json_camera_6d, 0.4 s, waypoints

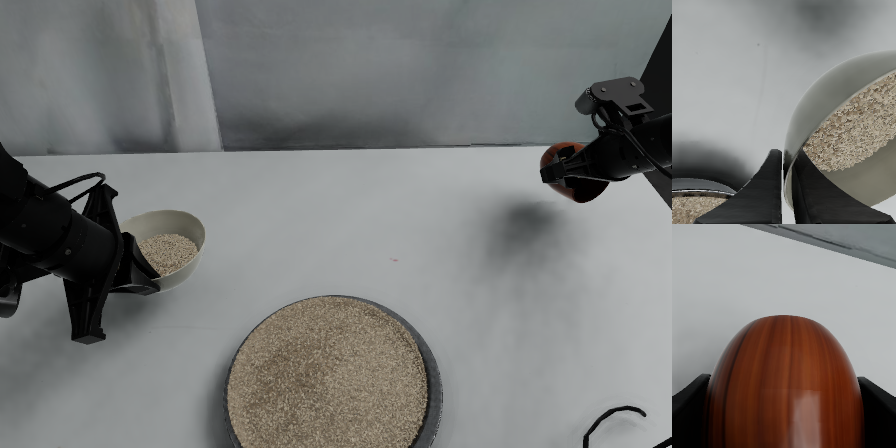R 346 -82 665, -22 9 97, 95 -22 23, 75. L -214 64 503, 31 43 85, -16 -85 50, 5. Camera 494, -2 -73 -69
{"right": {"position": [0.346, -0.082, 0.665], "rotation": [-0.236, -0.971, 0.039, 0.947, -0.221, 0.234], "gripper": 0.075}, "left": {"position": [-0.214, 0.064, 0.503], "rotation": [-0.938, 0.290, 0.190, -0.163, -0.853, 0.495], "gripper": 0.005}}

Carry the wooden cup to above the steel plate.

{"right": {"position": [0.347, -0.089, 0.660], "rotation": [-0.240, -0.970, 0.022, 0.946, -0.229, 0.229], "gripper": 0.034}, "left": {"position": [-0.214, 0.064, 0.503], "rotation": [-0.938, 0.290, 0.190, -0.164, -0.853, 0.495], "gripper": 0.000}}
